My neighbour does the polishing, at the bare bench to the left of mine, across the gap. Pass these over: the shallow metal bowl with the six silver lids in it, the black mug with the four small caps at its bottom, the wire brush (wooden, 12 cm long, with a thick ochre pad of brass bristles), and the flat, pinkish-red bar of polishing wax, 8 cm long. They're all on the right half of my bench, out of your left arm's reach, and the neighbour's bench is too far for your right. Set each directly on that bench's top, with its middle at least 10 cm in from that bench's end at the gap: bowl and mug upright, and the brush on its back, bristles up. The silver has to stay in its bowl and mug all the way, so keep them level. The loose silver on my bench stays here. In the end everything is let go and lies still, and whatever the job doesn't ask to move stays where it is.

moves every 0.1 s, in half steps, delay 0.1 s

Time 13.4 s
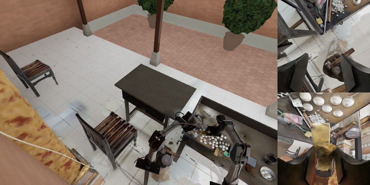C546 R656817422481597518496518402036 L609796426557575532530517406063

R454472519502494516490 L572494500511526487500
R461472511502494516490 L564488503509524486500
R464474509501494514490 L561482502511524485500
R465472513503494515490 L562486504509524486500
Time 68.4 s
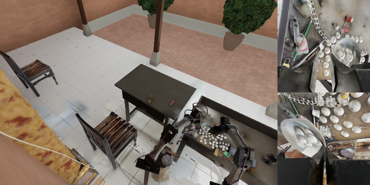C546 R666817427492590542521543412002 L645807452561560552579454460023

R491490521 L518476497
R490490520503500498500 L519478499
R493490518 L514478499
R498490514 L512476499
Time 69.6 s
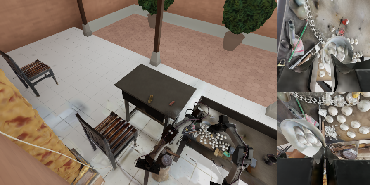C546 R664816430492590544522544413002 L647804451561559553579452461023

hold
hold
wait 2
L502506499498502501500
L505514496
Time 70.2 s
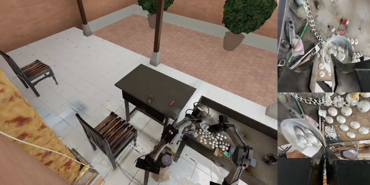C546 R664816430493590543522544413002 L647804452561559553579452461023

L508526494495502504500
L511532492495502504500
L512528489495504504500
L511524487495504504500
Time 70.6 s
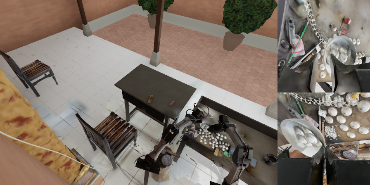C546 R664816430493590543522544413002 L648809452560561551580453462023

L509516489
L507512490
L507514490497502502500
L507520490
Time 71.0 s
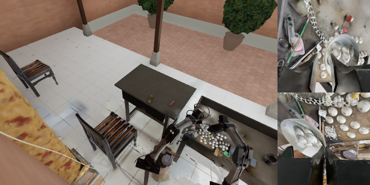C546 R664816430493590543522544413002 L649811451560562551580454462023

L507520490
L505518489
L503516490497502502500
L502514493
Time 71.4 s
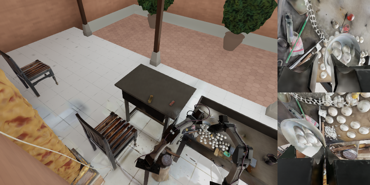C546 R664816430493590543522544413002 L650812450560563550580454462023

L501514494
L502510493
L502504493
L502502493
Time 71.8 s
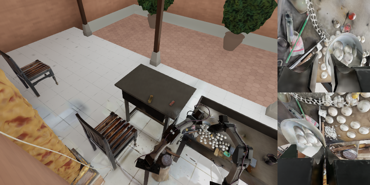C546 R664816430493590543522544413002 L650814450559564549581455462023

L502502493
L501502494
L502502496
hold
hold
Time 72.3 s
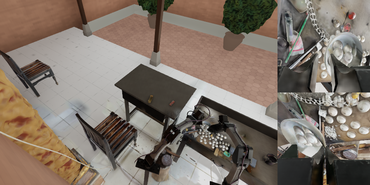C546 R664816430493590543522544413002 L650814450559564549581455462023

hold
L500500497500502500494
L500500497500502500494
L499500498500502500489
L500500500500500500491
L500502500500500500492
